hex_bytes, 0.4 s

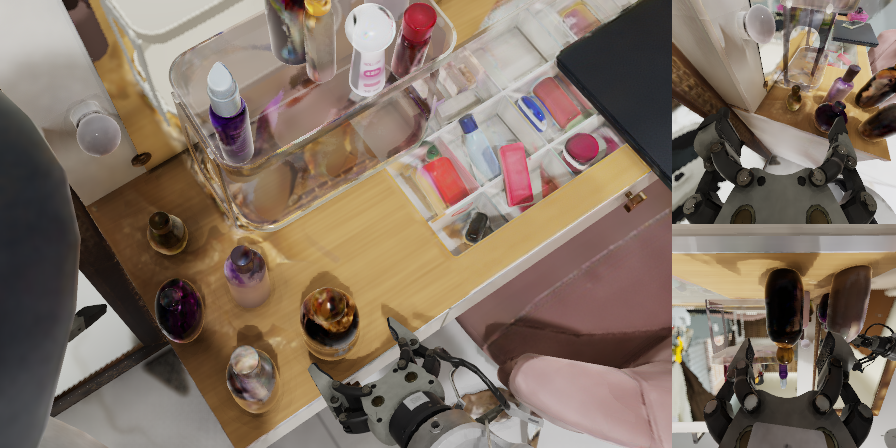R 17 852 187, -49 55 68, -81 0 -59, 91. L -287 826 268, 57 24 79, 82 -3 -57, 121. Camera 953, 0 93 36, 100 0 0

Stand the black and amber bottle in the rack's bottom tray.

80A8009568048037FF3E4800800800800800800000
